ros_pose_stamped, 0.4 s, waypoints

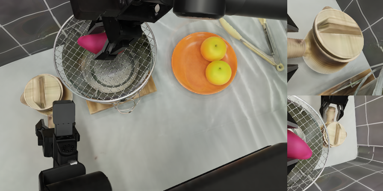R 412 64 242, 4 62 -78, 100 -6 0, 53. L 304 253 72, 61 20 -77, -20 -90 -40, 57. Camera 165 44 841, 17 -6 -98, -34 -94 0
right_pose: {position: {x: 0.4118, y: 0.0644, z: 0.2416}, orientation: {x: -0.687, y: -0.646, z: -0.241, w: 0.228}}
right_gripper: {position: 0.0525}
left_pose: {position: {x: 0.3036, y: 0.2529, z: 0.0720}, orientation: {x: -0.926, y: 0.160, z: -0.302, w: 0.162}}
left_gripper: {position: 0.0567}

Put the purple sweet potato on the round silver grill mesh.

right_pose: {position: {x: 0.4172, y: 0.0812, z: 0.2226}, orientation: {x: -0.672, y: -0.673, z: -0.218, w: 0.221}}
right_gripper: {position: 0.0254}
left_pose: {position: {x: 0.3035, y: 0.2527, z: 0.0717}, orientation: {x: -0.926, y: 0.160, z: -0.302, w: 0.162}}
left_gripper: {position: 0.0556}
